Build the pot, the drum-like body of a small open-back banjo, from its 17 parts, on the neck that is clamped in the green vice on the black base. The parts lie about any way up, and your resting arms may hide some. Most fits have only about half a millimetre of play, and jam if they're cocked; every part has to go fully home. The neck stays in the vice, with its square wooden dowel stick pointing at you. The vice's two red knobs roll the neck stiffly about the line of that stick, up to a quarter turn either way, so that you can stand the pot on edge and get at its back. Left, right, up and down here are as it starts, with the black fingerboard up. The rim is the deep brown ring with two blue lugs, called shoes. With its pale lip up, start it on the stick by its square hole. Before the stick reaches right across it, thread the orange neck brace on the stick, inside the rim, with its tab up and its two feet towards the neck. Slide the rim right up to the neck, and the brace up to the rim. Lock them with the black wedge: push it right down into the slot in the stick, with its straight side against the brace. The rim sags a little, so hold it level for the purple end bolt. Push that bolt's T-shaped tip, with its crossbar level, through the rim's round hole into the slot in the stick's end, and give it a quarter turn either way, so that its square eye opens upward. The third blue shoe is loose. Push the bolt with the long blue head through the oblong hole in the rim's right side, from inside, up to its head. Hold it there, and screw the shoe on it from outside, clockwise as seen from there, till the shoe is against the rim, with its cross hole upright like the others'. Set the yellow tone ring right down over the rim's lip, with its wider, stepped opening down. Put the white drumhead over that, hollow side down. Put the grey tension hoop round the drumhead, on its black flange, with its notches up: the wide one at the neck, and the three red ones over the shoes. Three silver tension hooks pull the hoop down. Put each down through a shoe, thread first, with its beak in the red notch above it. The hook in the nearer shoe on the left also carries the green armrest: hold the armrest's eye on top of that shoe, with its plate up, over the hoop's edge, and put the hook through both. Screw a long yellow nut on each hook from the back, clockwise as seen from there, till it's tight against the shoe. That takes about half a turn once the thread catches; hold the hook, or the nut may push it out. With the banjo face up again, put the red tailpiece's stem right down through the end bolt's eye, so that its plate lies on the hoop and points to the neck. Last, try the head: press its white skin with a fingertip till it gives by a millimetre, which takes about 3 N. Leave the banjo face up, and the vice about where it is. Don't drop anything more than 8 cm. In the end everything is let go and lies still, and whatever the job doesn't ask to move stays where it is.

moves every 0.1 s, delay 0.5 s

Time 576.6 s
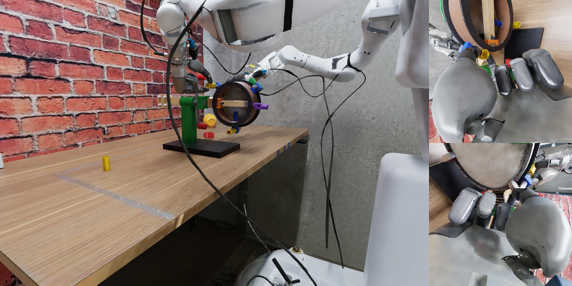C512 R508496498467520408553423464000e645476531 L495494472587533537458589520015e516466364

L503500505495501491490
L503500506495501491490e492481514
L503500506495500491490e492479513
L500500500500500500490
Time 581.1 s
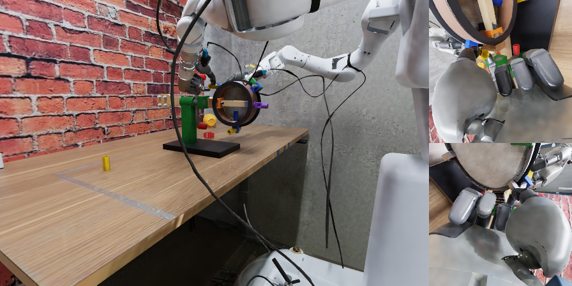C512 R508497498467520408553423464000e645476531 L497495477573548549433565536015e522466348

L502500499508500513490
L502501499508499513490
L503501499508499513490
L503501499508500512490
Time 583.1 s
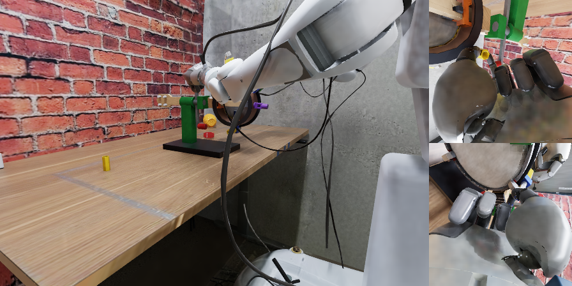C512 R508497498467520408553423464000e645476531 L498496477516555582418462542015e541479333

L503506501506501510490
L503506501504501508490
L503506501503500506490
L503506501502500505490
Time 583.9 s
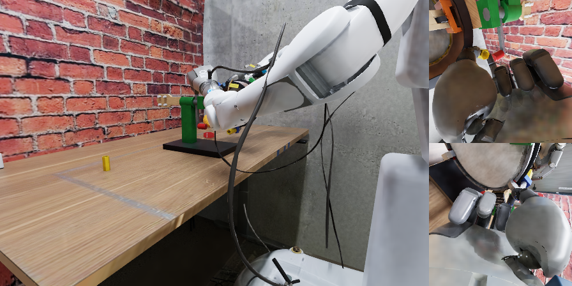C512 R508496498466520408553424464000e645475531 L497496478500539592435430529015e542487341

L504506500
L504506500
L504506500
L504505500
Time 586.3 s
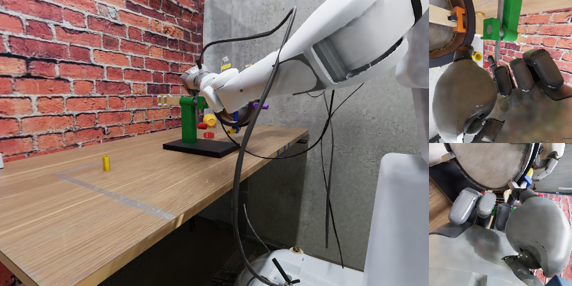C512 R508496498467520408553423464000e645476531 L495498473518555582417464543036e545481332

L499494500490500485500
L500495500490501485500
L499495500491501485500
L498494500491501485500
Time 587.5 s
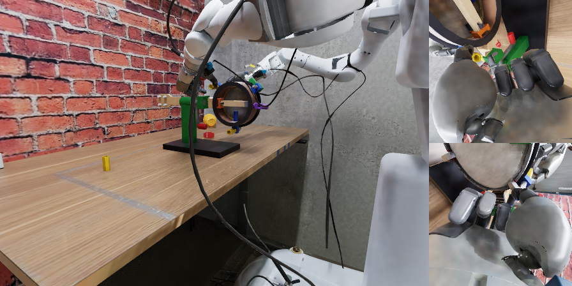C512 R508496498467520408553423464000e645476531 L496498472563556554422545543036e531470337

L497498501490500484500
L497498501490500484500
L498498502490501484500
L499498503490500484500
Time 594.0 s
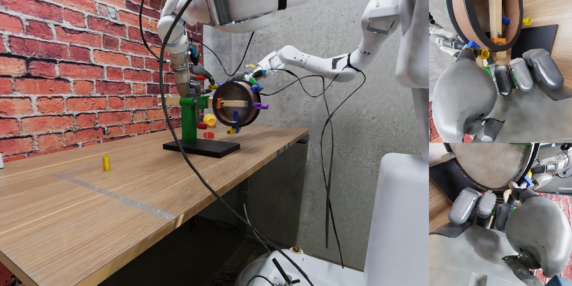C512 R508496498467520408553423464000e645476531 L497495478587530539458586529016e515461360

L502500499508499513490
L502500499508499513490
L502501500508500513490
L502501501508500513490
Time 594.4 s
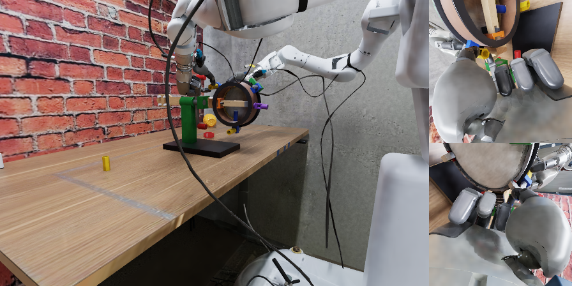C512 R508496498467520408553423464000e645476531 L497495478579542544441571538016e520465351

L502501500508499512490
L503502500507499512490
L503502500507500513490
L503501499508500513490
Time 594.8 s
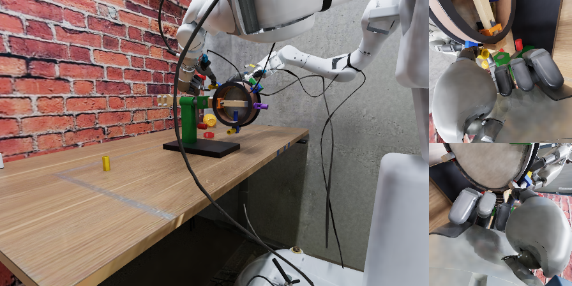C512 R508496498467520408553423464000e645476531 L497495478571550549430556544016e524467344

L503502499508499512490
L503502499508499512490
L503502499508500512490
L503502500507500512490
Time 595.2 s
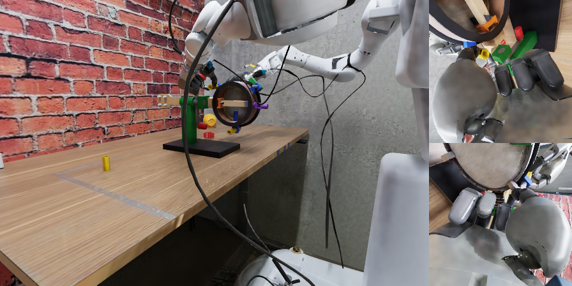C512 R508496498467520408553423464000e645476531 L497495478559558556420535549016e529469338

L502503500507499512490
L502503500508499512490
L503504499508499511490
L504505500508499511490
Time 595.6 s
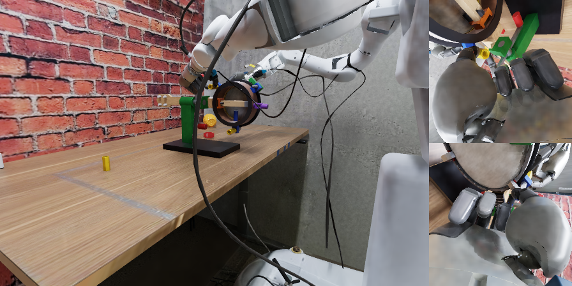C512 R508496498467520408553423464000e645476531 L498495478547561564415513551016e534471334

L503506501507499512490
L503506502507499512490
L503506501507500511490
L504506500508500511490
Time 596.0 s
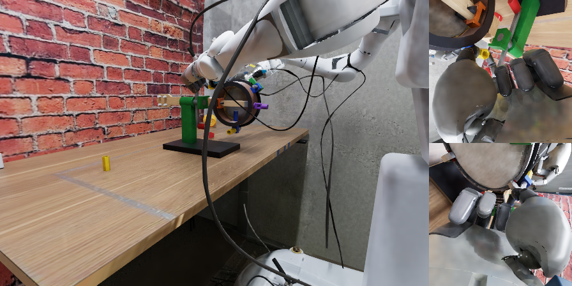C512 R508496498467520408553423464000e645476531 L498495478537561570414494550016e536473333

L504506500508499511490
L504507501507499510490
L503506501507499511490
L503506501507499511490
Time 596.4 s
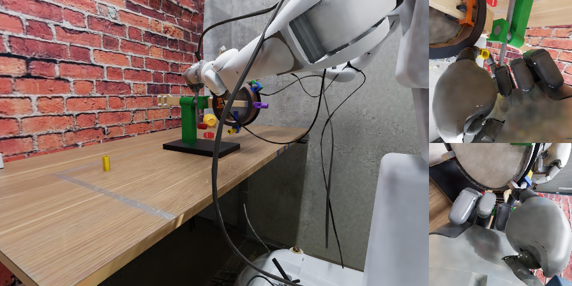C512 R508497498466520408553423464000e645476531 L497496478524559577416473547016e539476333

L504506501507499511490
L503506501507499511490
L503506501506499510490
L503506502505499508490
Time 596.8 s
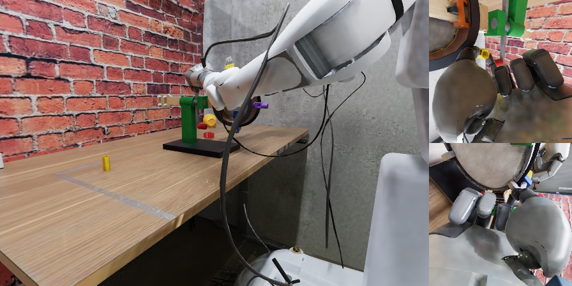C512 R508497498466520408553423464000e645476531 L498496478513552584422453541016e541481335

L503506502502500505490
L500500500500500500490
L500500500500500500490
hold
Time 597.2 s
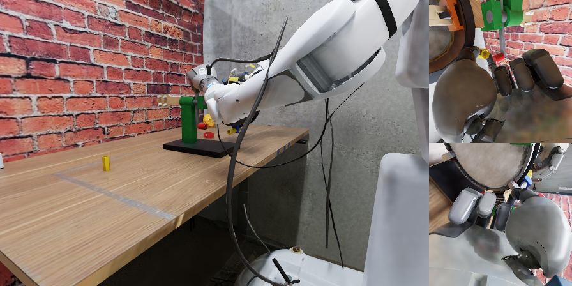C512 R508497498466520408553423464000e645476531 L498496478503544590431436533016e542485339

hold
hold
L500501500500500500514
L500501499500500500509
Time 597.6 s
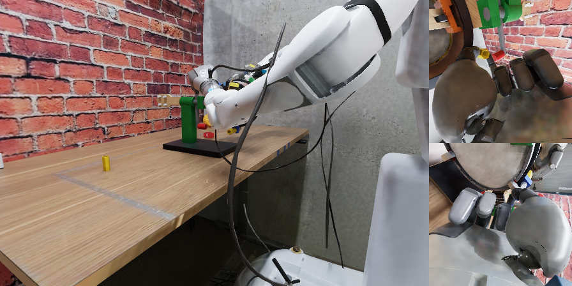C512 R508497498467520408553423464000e645476531 L498496478500541591434431530016e542486341

L500501498500500500512
L500502497500500500506
L498502494499500500508
L497502491499501500506e505502496
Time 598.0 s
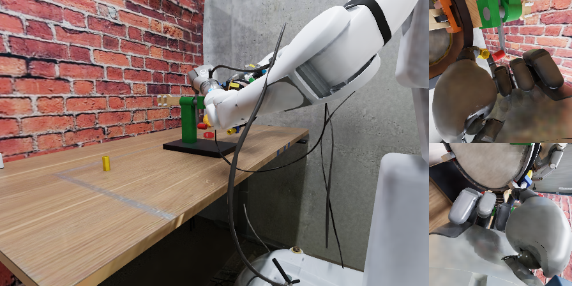C512 R508496498467520408553423464000e645476531 L498496478500540592434431530016e542486341

L496502490496501493509e506497489
L493502490492500486507
L497500494494500491500
L500498496494500491500
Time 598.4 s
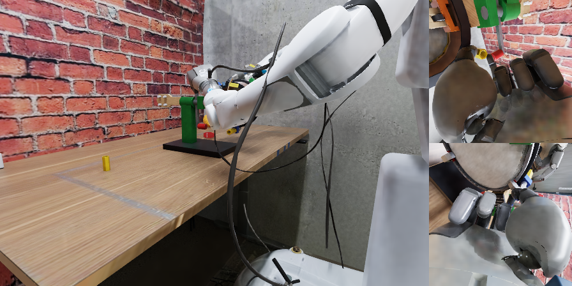C512 R508496498467520408553423464000e645476531 L497496478499540592434430529026e542486341

L500501496491501486500
L499499495490501484500
L499498496491501484500
L501499498490501484500
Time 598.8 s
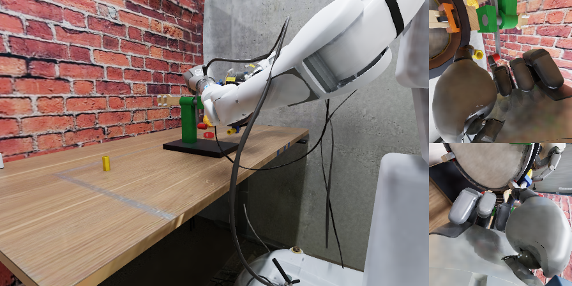C512 R508496498467520408553423464000e645476531 L495496474505546589427441535035e543483336

L501499499490501485500
L501497500490501485500
L500496500490501484500
L500494500491501485500
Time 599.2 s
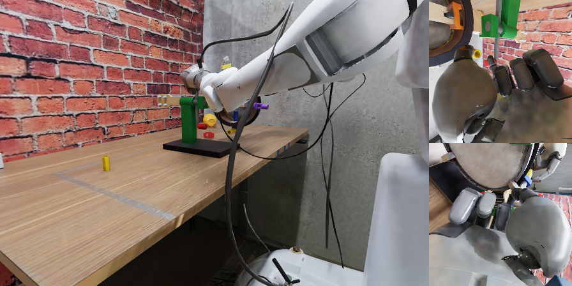C512 R508496498467520408553423464000e645476531 L495497473516554583418461541035e542479332

L500495500491501485500
L499496500490501485500
L498495500490501485500
L498494501491500485500
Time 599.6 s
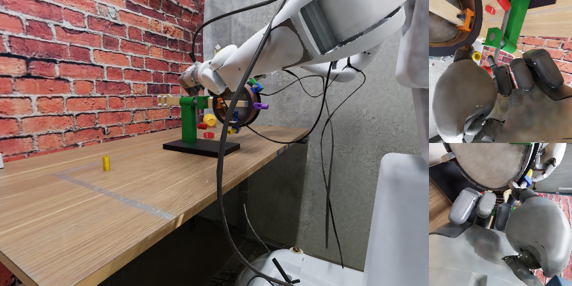C512 R508496498467520408553423464000e645476531 L495498473533560573412492547035e540473329

L498495501491500485500
L499495502491501485500
L498495501491501484500
L498496501491501484500
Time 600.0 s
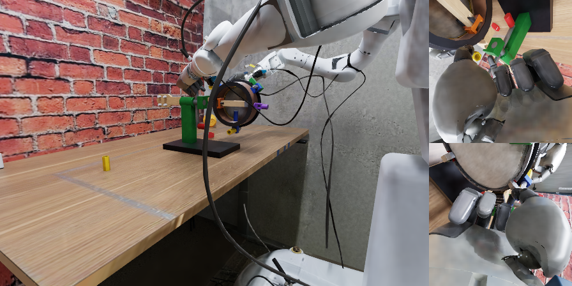C512 R508496498467520408553423464000e645476531 L495498472547560565413516547035e536469331

L497497501490501485500
L498497501490501484500
L498496502490500484500
L497497502490500484500
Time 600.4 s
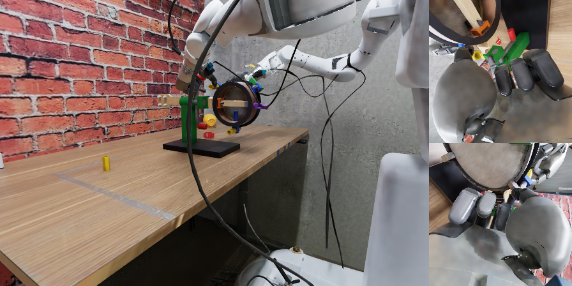C512 R508496498467520408553423464000e645476531 L496497472561556556421542544035e530467335

L498497502491501484500
L497498501491501484500
L498499501490500484500
L498499502490500484500
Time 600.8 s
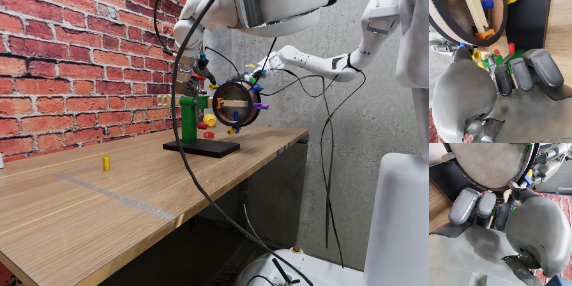C512 R508496498467520408553423464000e645476531 L495497472574548548434565537035e523465344

L499498503490500484500
L499499504489500484500
L499499504489501484500
L498499502494500491500
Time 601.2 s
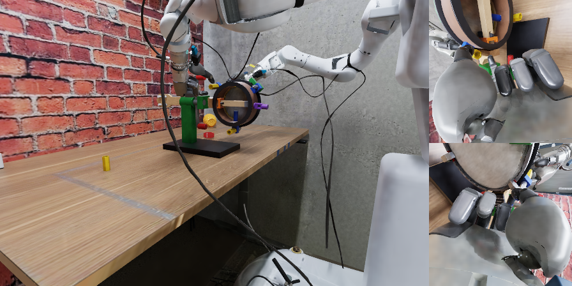C512 R508496498467520408553423464000e645476531 L495496472585533540455585526035e516461356

L497500501498499498500
hold
hold
hold
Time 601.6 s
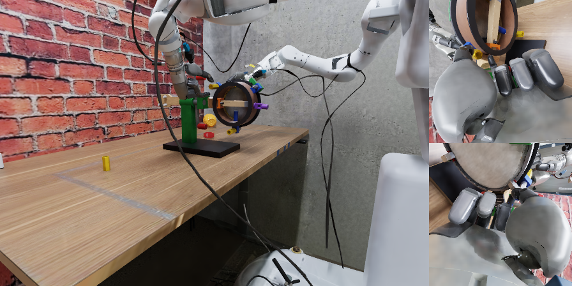C512 R508496498467520408553423464000e645476531 L496496474591519536474595515035e512456365

L500500502500500498496
L502500505500501496500
L503500505500501496500
L502500505500501496500
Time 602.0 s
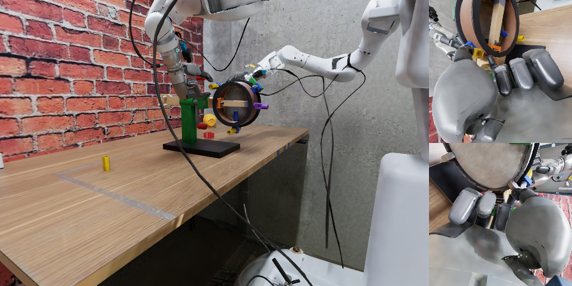C512 R508496498467520408553423464000e645476531 L495495474592516535478597512035e510454370

L501499505500501496500
L502500505500501498492
L502500504500500500492e498493501
L502500503e498492499
L501500502
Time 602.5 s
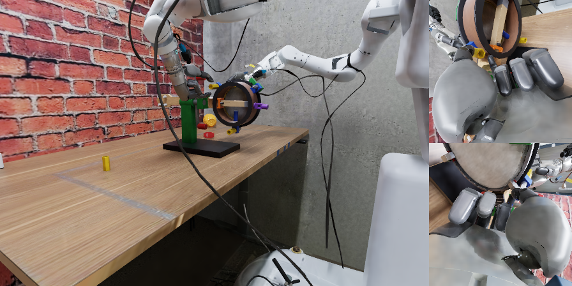C512 R508496498467520408553423464000e645476531 L496495476593512535483598512034e510453372

hold
hold
hold
hold
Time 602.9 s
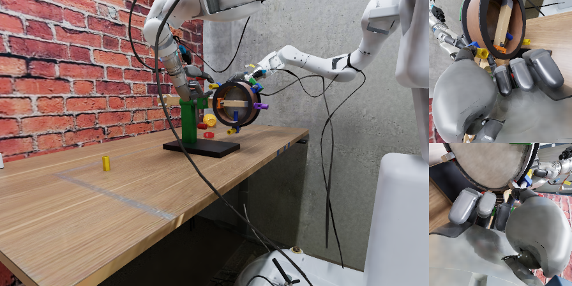C512 R508496498467520408553423464000e645476531 L497495478594509534486598513025e509452374

R499500499
R499500498
R498500498
R500500500
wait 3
L500500500500500500476
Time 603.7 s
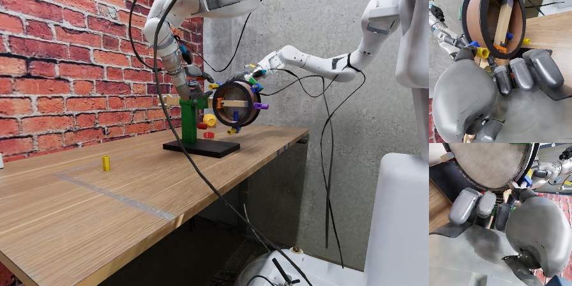C512 R508496498467520408553423464000e645476531 L497495478593509534486598512025e509451374

L500500500500500500476
L500500500500500500486
L500500500500500500486
L500500500500500500486
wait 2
